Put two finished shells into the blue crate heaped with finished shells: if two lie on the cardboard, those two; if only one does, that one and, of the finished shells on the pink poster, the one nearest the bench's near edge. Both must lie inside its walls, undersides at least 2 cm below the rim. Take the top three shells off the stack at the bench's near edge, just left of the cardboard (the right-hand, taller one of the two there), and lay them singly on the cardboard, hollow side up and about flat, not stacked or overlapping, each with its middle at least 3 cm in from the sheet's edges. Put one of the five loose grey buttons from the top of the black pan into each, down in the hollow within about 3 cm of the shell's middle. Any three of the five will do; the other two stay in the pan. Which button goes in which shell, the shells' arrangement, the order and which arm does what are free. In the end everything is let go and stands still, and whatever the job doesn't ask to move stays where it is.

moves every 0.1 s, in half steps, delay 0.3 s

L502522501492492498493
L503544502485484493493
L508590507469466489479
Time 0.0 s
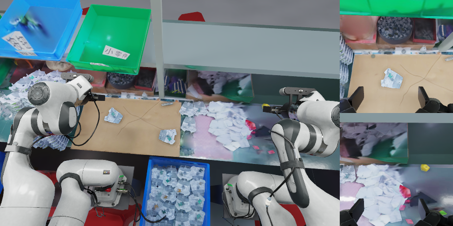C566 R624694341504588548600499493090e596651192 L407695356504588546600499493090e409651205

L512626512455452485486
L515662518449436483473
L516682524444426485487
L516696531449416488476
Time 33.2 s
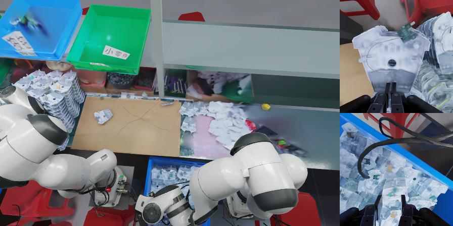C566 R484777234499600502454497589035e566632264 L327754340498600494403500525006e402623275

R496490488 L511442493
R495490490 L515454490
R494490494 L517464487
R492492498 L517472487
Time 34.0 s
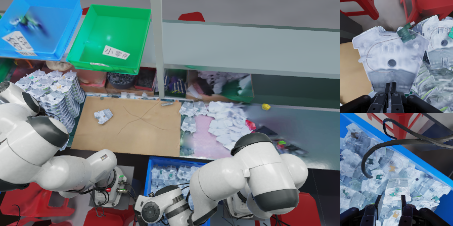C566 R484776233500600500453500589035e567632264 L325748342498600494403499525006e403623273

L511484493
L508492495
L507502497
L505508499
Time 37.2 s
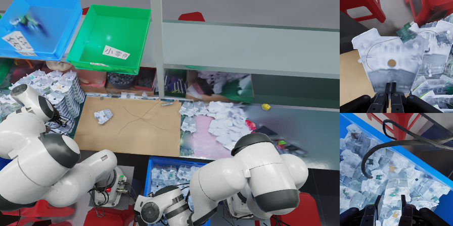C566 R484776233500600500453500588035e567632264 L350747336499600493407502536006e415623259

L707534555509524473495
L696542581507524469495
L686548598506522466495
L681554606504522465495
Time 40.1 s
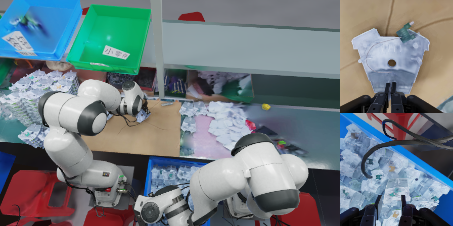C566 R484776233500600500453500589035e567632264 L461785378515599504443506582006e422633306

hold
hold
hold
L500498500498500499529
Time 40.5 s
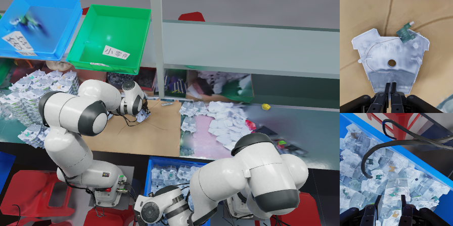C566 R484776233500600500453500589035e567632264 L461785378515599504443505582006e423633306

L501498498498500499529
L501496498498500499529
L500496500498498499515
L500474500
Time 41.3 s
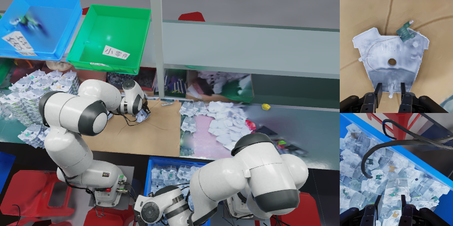C566 R484776233500600500453500589035e567632264 L461785378515599503444506582034e423632306

L353400442498480503500
L318422423497476505500
L305440413497474505500
L309448411497472505500
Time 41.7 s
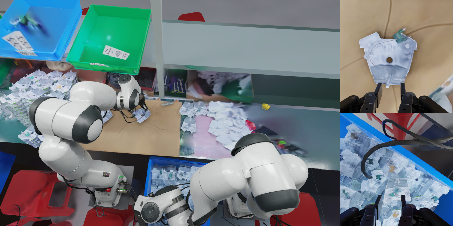C566 R484776233500600500453500589035e567632264 L455774379514599501441507580034e420628297

L315450412497474505500
L318450414497474505500
L318448414498476508500
L319448412498476508500
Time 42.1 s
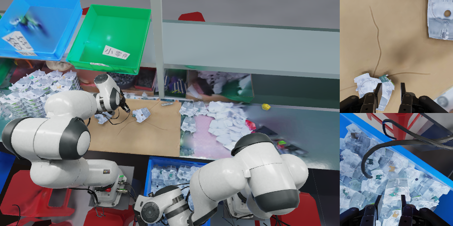C566 R484776233500600500453500589035e567632264 L426766370512599499431509572034e415623281

L323450410499476509500
L329450404499474509500
L335452398498474511500
L352454385498476511500
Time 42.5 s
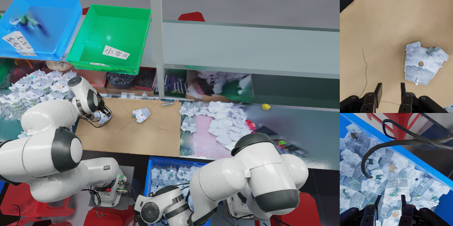C566 R484776233500600500453500589035e567632264 L398760360510600498422509562034e412622269

L368456378499476509500
L390462376499476509500
L406468376499476509500
L390476420498476511500
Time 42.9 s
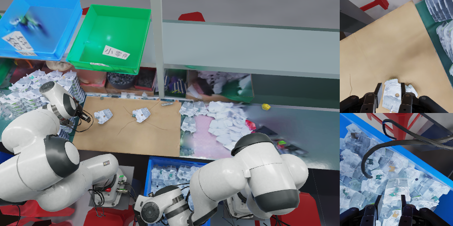C566 R484776233500600500453500589035e567632264 L371754347506600496414507550034e413623260

L368482463500476512500
L358488508498478511500
L349496542497480510500
L369508552495486509500
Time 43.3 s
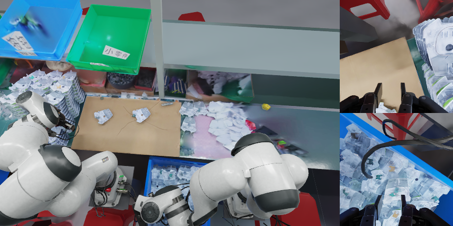C566 R484776233500600500454500589035e567632264 L354750332504600496408505538034e415623254

L391518549493490508500
L426522537494492506500
L450516526498494503500
L469506516501494503500
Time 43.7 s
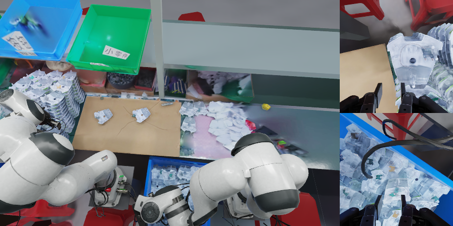C566 R484776233500600500454500589035e567632264 L337747334501600497404502529034e411622261

L480500509502494504500
L489496507502494504500
L492498505503494502500
L495498504503494502500
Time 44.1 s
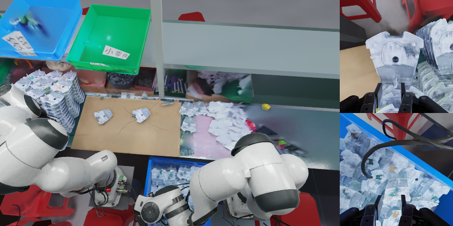C566 R484776233500600500454500589035e567632264 L328750338500600493404502528034e404623271

L495498504503494502500
L497500505
L500500504
L502500504
L505500503
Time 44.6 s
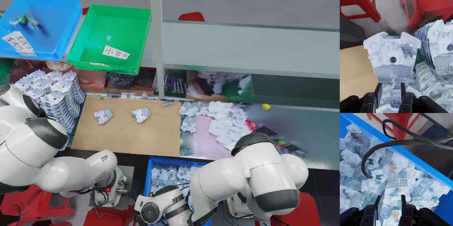C566 R484776233500600500454500589035e567632264 L327749338499600493404501527034e403623271

L505502503
L505502503
L504502500
L503502499
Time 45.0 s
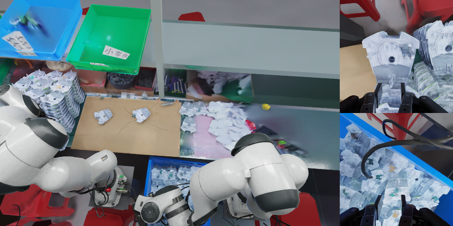C566 R484776233500600500454500589035e567632264 L326749339499600494403500525034e403623271

hold
hold
hold
hold
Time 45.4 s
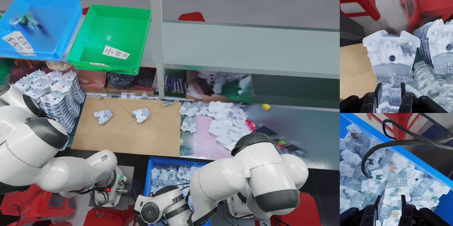C566 R484776233500600500454500589035e567632264 L326749339499600494403500525034e403623272

hold
L500522500
L500546500
L501556498
L499560497498502499500
L497546498
L495530501
L495516501
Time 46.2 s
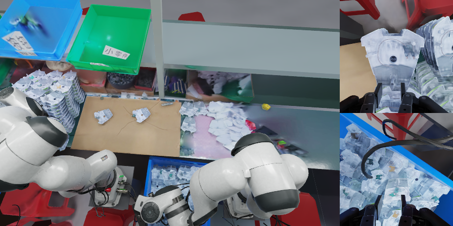C566 R484776233500600500454500589035e567632264 L327754339498600495403500525034e402623273

L495506501
L495502501498504499495
L495502501500504500495
L495502501500504500488
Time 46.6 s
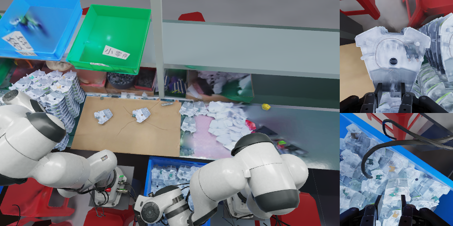C566 R484776233500600500454500589035e567632264 L327759338499600494403500525034e400624276

L495504501498504499492
L496504500498504499472
L495504501498502499479
L495504501500502500480
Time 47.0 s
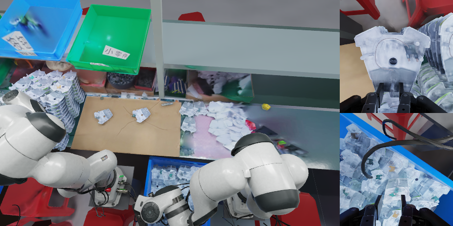C566 R484776233500600500454500589035e567632264 L327759339499600494403500525026e400624277

L495502501500502500494
L497486501500500500494
L497472501500500500494
L500454500
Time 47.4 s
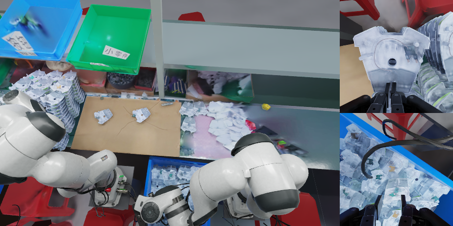C566 R484776233500600500454500589035e567632264 L327760339499600494403500526006e400624277

L505438496
L509438493
L512442491
L514456488
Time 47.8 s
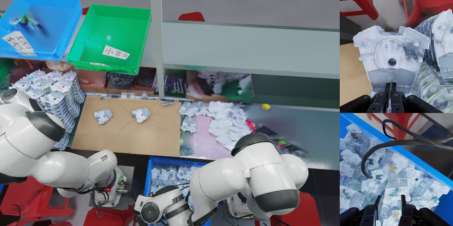C566 R484776233500600500454500589035e567632264 L325758340498600494404500526006e400624277

L517470487
L515478486
L515482486
L515482486
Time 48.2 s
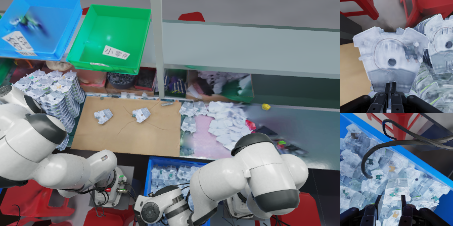C566 R484776233500600500454500589035e567632264 L325753340498600495403500526006e401623275

L515482486
L514482488
L511486490
L507492492
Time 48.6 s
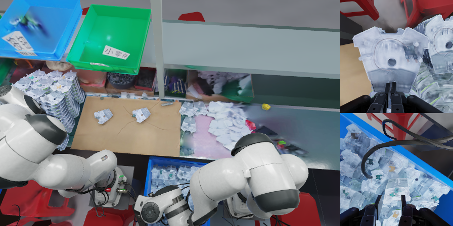C566 R484776233500600500454500589035e567632264 L325752340499600494403500526006e402623274

L506500494
L502504497
L499506497
L496504500
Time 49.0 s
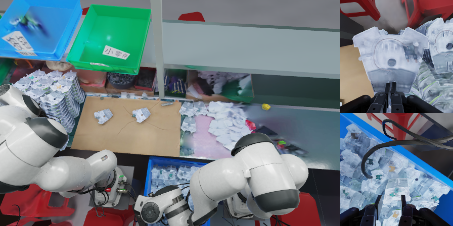C566 R484776233500600500454500589035e567632264 L327749339499600495404501526006e403623272

L495502501
L495502504
L495502504
L495502504
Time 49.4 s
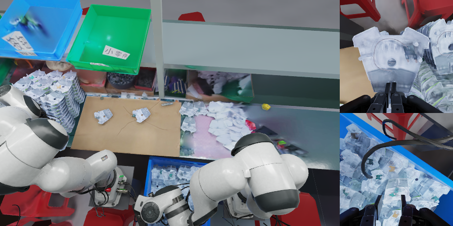C566 R484776233500600500454500589035e567632264 L327750338499600494404501527006e404623271

L495502504
L495502504
L517502499500506500495
L539502493500512500495
L588502478498528499495
L628498465499540497495
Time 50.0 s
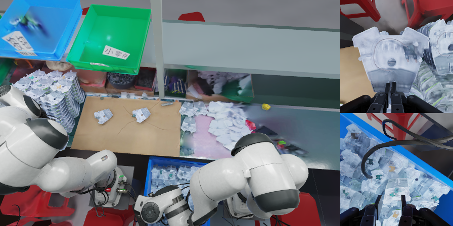C566 R484776233500600500454500589035e567632264 L327750338499600494404501527006e404623271

L669494455500556496495
L695488447503566495495
L708492457501584494495
L711496468501596494495
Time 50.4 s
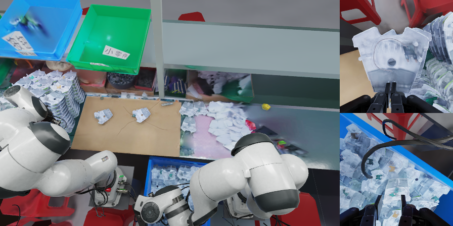C566 R484776233500600500454500589035e567632264 L335752337499600491406502535006e406622269

L698508500500612493495
L683518526498624492495
L661528555496630488495
L644536575494630487495
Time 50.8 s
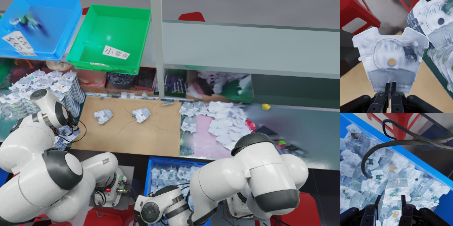C566 R484776233500600500454500589035e567632264 L367753333499600492430505572006e416624250

L631542593493630484495
L626550601490630485495
L618556606489628484495
L615558607488624486495
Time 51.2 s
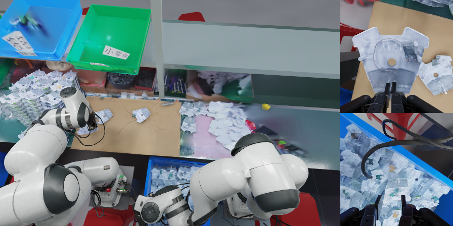C566 R484776233500600500454500589035e567632264 L391756340496600493489506599006e413625246

L606568599488620486495
L597576591487620487495
L574592570488614486495
L557606553488610486495
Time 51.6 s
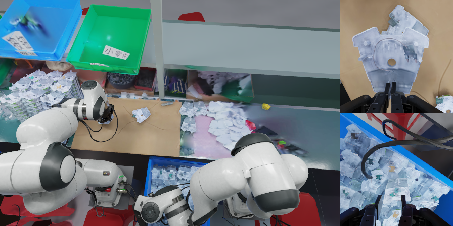C566 R484776233500600500454500589035e567632264 L409761353496600493553508585006e410623263

L531608530489588487495
L512604514490568489495
L506578506493540491495
L506554506495518492495
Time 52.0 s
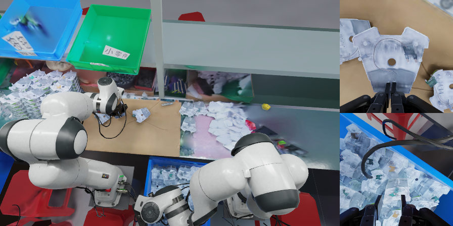C566 R484776233500600500454500589035e567632264 L419773362495600491591508540006e413624284

L508530507497506493495
L508514510499502495495
L509508508500500493495
L508506507499500495495
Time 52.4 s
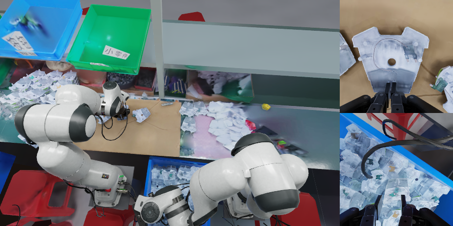C566 R484776233500600500454500589035e567632264 L419784363495599489598507520006e416627296

L509508505499500495495
L507508504499502495495
L507508504499502495495
L503508502
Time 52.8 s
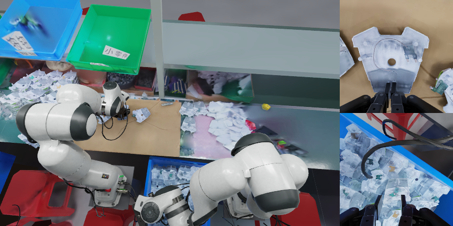C566 R484776233500600500454500589035e567632264 L419785363495599490598507521006e416628297

L499506502
L499504502
hold
hold
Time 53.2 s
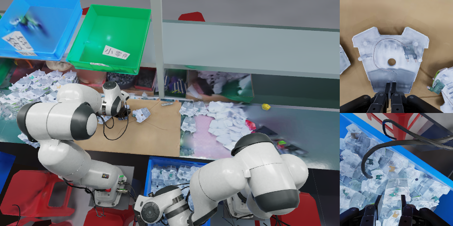C566 R484776233500600500454500589035e567632264 L420785363497599489598505520006e416628298

hold
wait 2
L498498499500500500529
L498498499500500500529
L498496499500500500529
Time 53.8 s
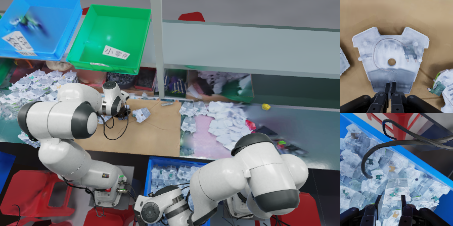C566 R484776233500600500454500589035e567632264 L420786364497599489598505520006e416628298

L498496499500500500515
L498474499
L498452499
L501422522513504498500
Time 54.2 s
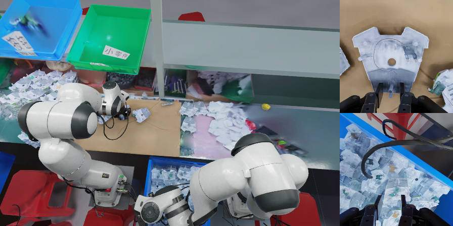C566 R484776233500600500454500589035e567632264 L420786364497599489598505520033e416628298

L503396542523508497500
L503410569540516496500
L502434590554522495500
L501464596562524498500
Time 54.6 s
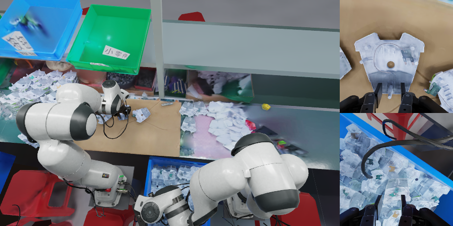C566 R484776233500600500454500589035e567632264 L421782367498600492598504519034e416628296

L498488592561524499500
L493488589560524501500
L489482589559526503500
L476460583559526503500
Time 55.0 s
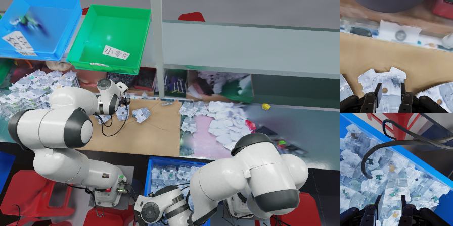C566 R484776233500600500454500589035e567632264 L422772384501598521600497509034e414626291

L465440577556526503500
L457434579550524502500
L455434583545520503500
L475462585528514500500
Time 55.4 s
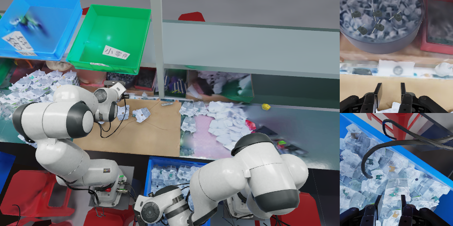C566 R484776233500600500454500589035e567632264 L419767399505585552600497496034e412629299

L497490587514508499500
L516506570507506497500
L526510553504506498500
L525510532501506498500
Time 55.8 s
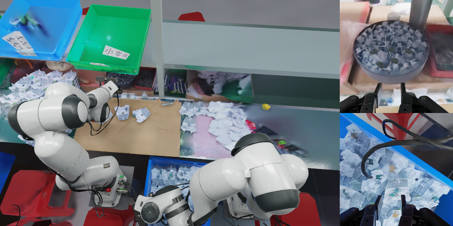C566 R484776233500600500454500589035e567632264 L410758411507572569599501489034e406631304

L523506516
L519502507
L517500503
L516500500
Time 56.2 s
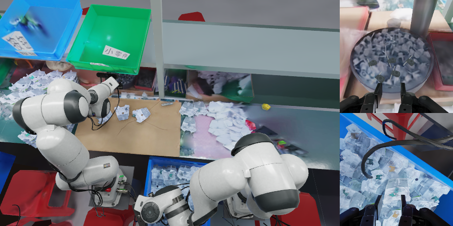C566 R484776233500600500454500589035e567632264 L411759418508571570599500488034e404634309

L516500500
L513500501
L509500501
hold
hold
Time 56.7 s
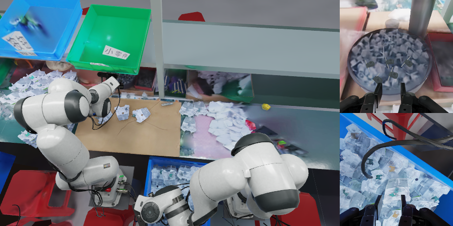C566 R484776233500600500454500589035e567632264 L412759419509571570599500487034e405635310

L496502500
L496502500
hold
hold
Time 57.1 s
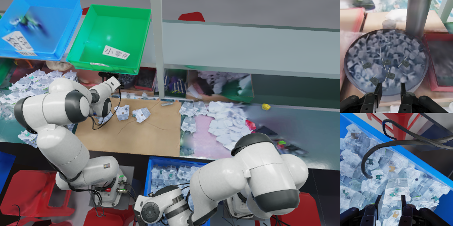C566 R484776233500600500454500589035e567632264 L414758419510571570599501486034e405635310

hold
hold
hold
hold
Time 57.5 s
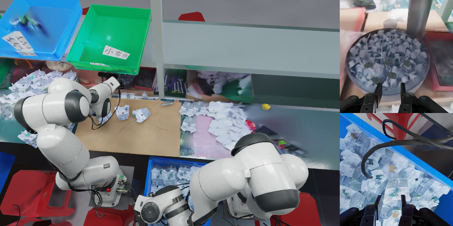C566 R484776233500600500454500589035e567632264 L413759419509571570599501486034e405635310

hold
hold
L500500523
L502502548503500499500
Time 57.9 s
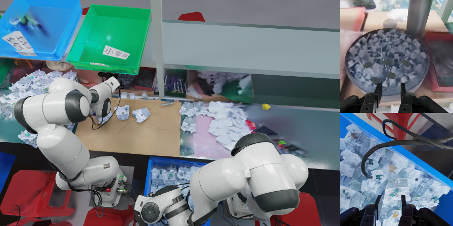C566 R484776233500600500454500589035e567632264 L413759419510571570599500486034e405635310

L503508560
L507514562
L507522554
L505526545
L501532529
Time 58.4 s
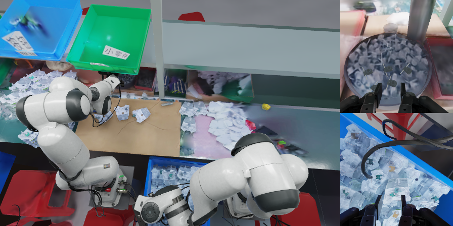C566 R484776233500600500454500589035e567632264 L413758424510570571599500486034e405636312

L499534513
L496532502
L496526500499496502500
L496514500
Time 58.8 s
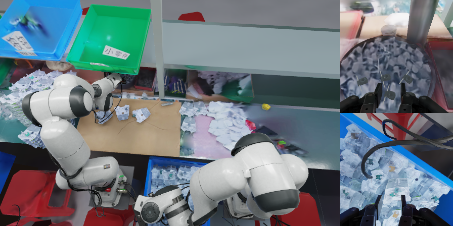C566 R484776233500600500454500589035e567632264 L415762430511570571599500485034e404640318

L495504501
L495504501
L493504500
L493504500e492504502
